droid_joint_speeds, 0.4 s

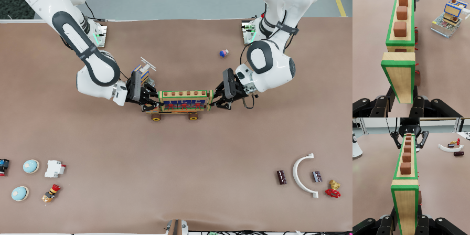R joints 3 21 32 -124 90 142 -136, 455 -51 170, -2 86 -51, 100 2 0, 32. L joints -6 8 -23 -136 -70 145 120, 449 183 155, 1 -68 -74, -100 -2 0, 31. Camera 861 37 1038, -35 -2 -94, -1 100 -2

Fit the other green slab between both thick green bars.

[0.00, 0.00, 0.00, 0.00, 0.00, 0.00, 0.00, 1.00, -0.01, 0.00, -0.01, 0.00, -0.01, 0.01, 0.00, 1.00]
